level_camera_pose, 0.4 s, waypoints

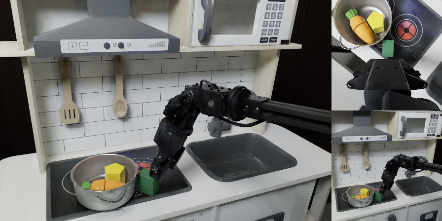R 9 285 422, -28 95 16, 49 0 87, 39. Camera 351, 2 38 93, 100 -4 0
R502571355472595516549500587039

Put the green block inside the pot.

R497580359471594516547499588039
